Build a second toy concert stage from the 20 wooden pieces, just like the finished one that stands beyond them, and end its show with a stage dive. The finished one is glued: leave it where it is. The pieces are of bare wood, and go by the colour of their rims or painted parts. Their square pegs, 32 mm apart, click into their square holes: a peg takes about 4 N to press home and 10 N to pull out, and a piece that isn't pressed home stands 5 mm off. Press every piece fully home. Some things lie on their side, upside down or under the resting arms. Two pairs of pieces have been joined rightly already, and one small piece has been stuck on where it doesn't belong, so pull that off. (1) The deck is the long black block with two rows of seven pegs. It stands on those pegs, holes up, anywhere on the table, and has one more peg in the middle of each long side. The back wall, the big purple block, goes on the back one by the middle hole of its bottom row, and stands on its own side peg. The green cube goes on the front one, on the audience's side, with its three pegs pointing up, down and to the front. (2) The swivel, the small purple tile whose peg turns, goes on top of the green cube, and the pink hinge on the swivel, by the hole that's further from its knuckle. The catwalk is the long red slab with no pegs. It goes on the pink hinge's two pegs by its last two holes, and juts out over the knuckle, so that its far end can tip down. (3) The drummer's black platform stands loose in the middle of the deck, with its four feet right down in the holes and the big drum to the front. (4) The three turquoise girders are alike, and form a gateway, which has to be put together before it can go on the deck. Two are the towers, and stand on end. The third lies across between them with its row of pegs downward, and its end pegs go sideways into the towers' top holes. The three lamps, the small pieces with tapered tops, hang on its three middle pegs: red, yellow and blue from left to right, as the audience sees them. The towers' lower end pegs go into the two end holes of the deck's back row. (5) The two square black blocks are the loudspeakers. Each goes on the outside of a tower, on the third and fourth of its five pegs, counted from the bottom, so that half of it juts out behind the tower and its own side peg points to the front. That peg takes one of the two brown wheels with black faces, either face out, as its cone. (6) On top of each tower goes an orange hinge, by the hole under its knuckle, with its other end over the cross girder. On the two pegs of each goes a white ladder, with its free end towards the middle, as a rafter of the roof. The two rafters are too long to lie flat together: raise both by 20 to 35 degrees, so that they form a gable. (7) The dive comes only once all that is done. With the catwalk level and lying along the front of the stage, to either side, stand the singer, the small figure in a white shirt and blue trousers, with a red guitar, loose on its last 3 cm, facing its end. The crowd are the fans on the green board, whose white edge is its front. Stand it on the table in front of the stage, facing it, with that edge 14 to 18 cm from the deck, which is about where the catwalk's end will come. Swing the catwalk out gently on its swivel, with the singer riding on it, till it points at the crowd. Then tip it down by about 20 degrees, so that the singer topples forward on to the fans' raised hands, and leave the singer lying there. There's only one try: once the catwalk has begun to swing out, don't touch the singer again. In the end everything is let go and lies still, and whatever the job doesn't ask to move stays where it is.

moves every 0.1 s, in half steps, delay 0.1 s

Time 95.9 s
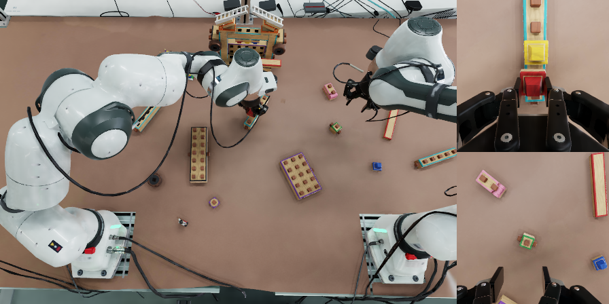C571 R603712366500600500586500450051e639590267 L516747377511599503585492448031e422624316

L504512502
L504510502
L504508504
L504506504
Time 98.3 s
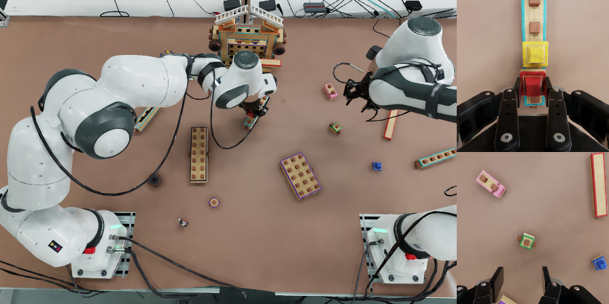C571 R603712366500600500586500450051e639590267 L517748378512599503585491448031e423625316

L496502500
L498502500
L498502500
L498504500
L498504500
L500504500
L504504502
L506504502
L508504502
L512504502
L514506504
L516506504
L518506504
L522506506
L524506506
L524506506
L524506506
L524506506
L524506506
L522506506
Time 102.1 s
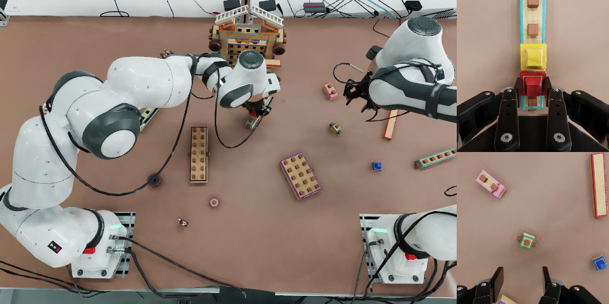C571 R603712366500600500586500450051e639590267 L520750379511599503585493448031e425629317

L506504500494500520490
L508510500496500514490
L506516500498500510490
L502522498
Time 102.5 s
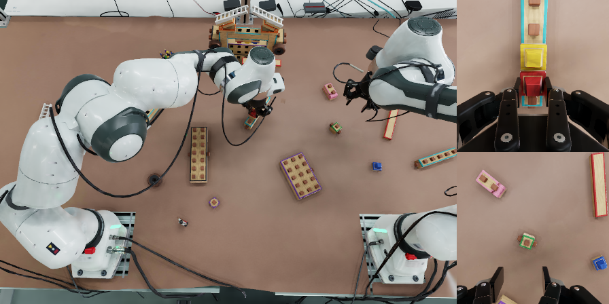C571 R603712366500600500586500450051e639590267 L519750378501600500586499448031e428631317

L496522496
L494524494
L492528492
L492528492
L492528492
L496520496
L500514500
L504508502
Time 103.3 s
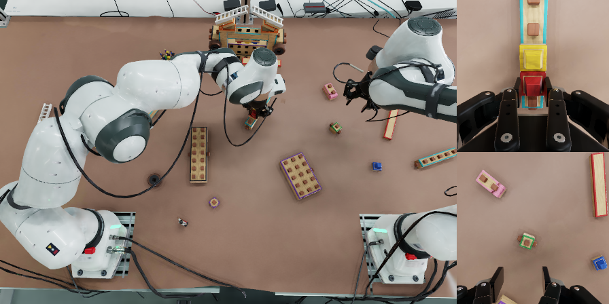C571 R603712366500600500586500450051e639590267 L519751378500600500586500448031e429633317

L506504506
L506504506
L506504506
L506504506
L506504506
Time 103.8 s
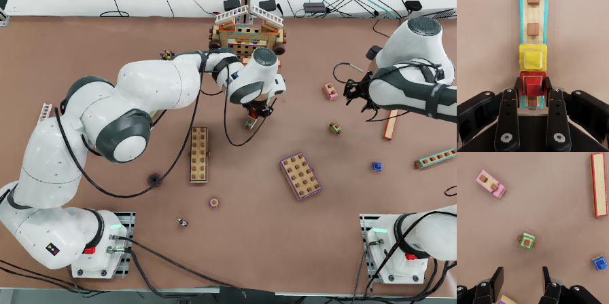C571 R603712366500600500586500450051e639590267 L519751378500600499586500448031e429633317

L506504506
L506504504
L506504504
L504500502
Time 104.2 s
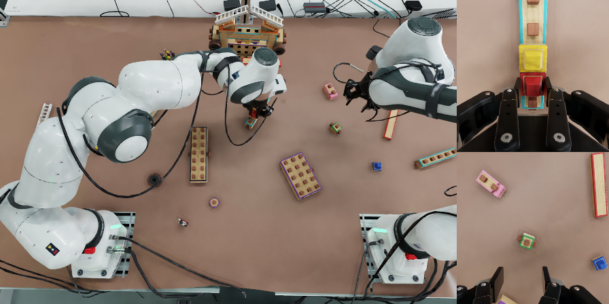C571 R603712366500600500586500450051e639590267 L520751378499600499585500448031e430634317

hold
hold
hold
hold
L500498498500500498519
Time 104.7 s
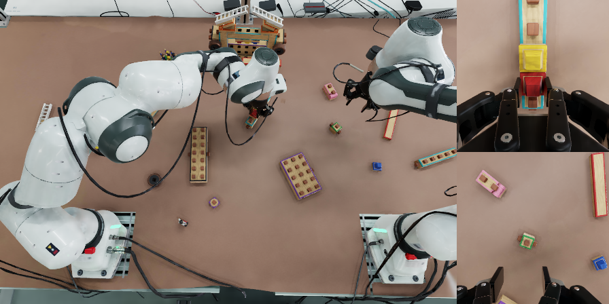C571 R603712366500600500586500450051e639590267 L520751379499600500585500448031e430634317

L498498500500500498519
L498498500500500498519
L496496498500500498512
L494492498
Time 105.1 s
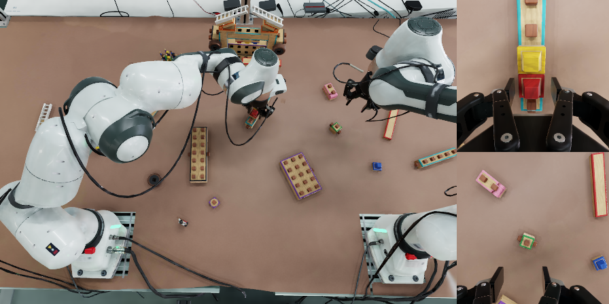C571 R603712366500600500586500450051e639590267 L520752379500600500585500448049e430635317

L494486498
L492484498
L492484498
L492486496
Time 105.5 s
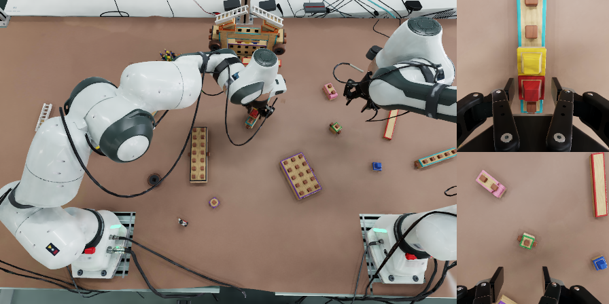C571 R603712366500600500586500450051e639590267 L520752379501600500586500448050e430635318

L494490492
L492496490
L492500490
L492502492
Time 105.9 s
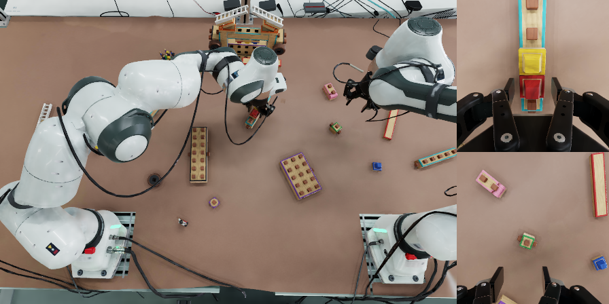C571 R603712366500600500586500450051e639590267 L520751379501600500586499448050e429634317

L494500494
L496500498
hold
hold
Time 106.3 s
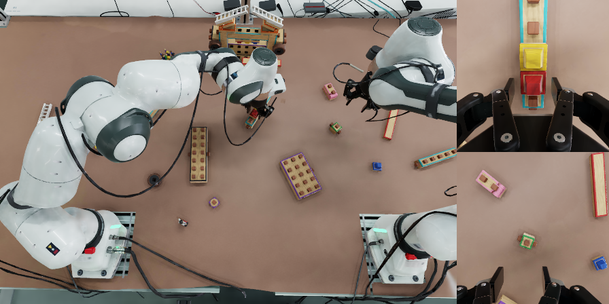C571 R603712366500600500586500450051e639590267 L519751379500600500586500448050e429633317

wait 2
R516508480498496500505 L502472500
R534516462496492500505 L502446500
R567530431490482502505 L490402500
R593536405486476504500 L476368502
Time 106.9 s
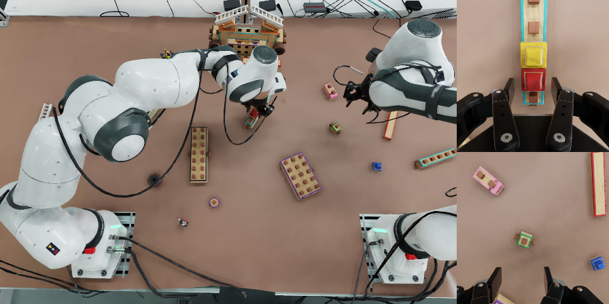C571 R604714364501600499588499452056e639590266 L519747379500600500585500448050e428631316

R611540385482468506500 L456348500
R617540373480462506500 L438342496
R613546371478458508500 L404368491
R611554373478458510500 L378396489
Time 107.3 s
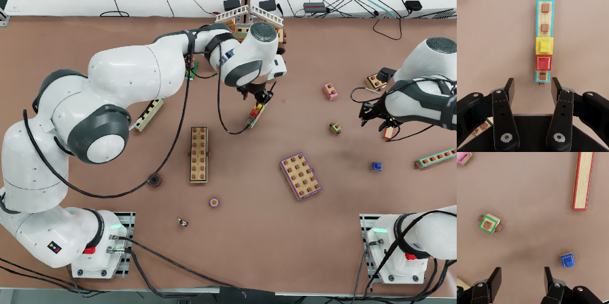C571 R620722349499599487595497468056e643590261 L513725381499600502586502449050e421620312

R599574391482460510500 L352442487
R589594409484462508500 L336474485
R569602437490472502500 L332494485
R552608460494482498500 L336500487498502494500
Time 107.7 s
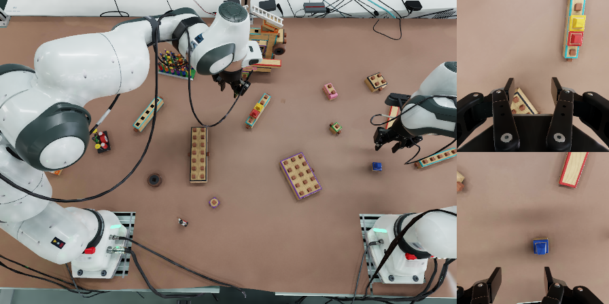C571 R632732332495597477599502487056e646590258 L491714381497600500586503448050e408607304

R538600478496490494500 L338498489500502494500
R530590486496492492500 L342494491500502492500
R524562496496494492500 L342490495502500492500
R520538500498496494500 L344488497502500492500
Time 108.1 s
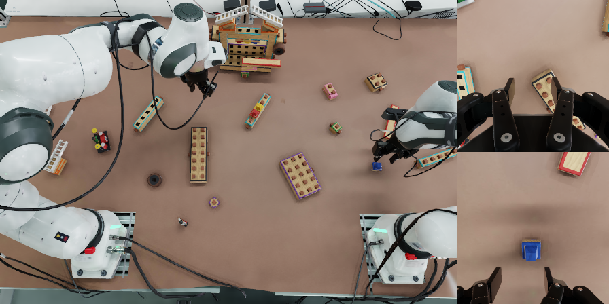C571 R636746326496597475600502491056e645590266 L461715380496600499585503448050e397598294

R516520504498496496500 L344486499502500492500
R514510508 L348486501502500490500
R514508510 L354486503504500490500
R514508510 L360486505504502490500
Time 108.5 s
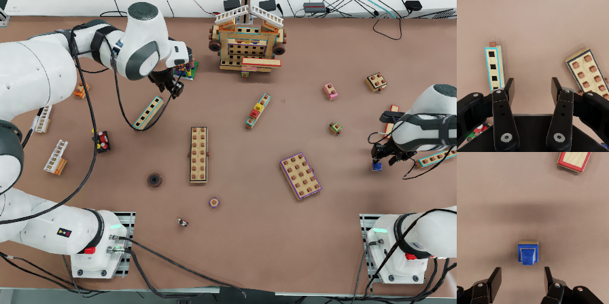C571 R637748326496597475600502491056e644590270 L437714380496600498586503448050e390594286

R512508508 L380486505504502490500
R510508506 L398486507504502490500
R506506504 L426488509504500490500
R502506504 L446490512504500492500
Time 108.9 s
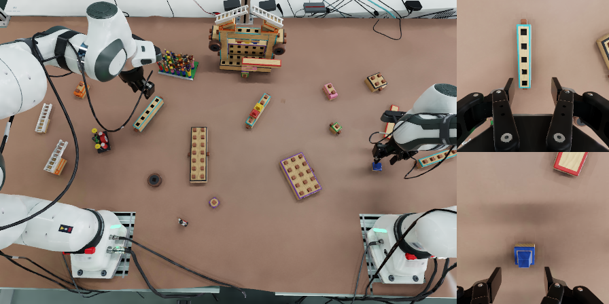C571 R638748327497597475600501492056e644590271 L413713379496600498586502448050e385592279

L476490512506502492500
L498490514506502492500
L510490514506502492500
L514490516504502492500
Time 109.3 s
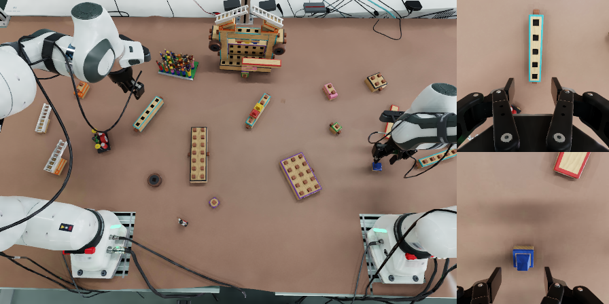C571 R638749327498597474600501493056e644590273 L409713379496600498586502449050e384591277

R498496498 L514490516504502492500
R498496498 L514490516504502492500
R498496498 L512490514504502492500
R498496498 L508492510502500494500
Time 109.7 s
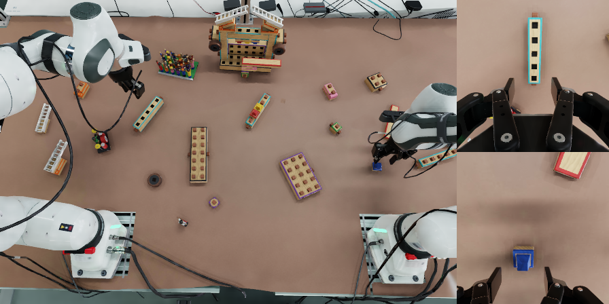C571 R638749327498597474600500493056e644590273 L410713380498600499585501448050e384591277

R498496498 L506494506
R498496498 L504498504
R498496498 L504500504
R498496498 L504500504
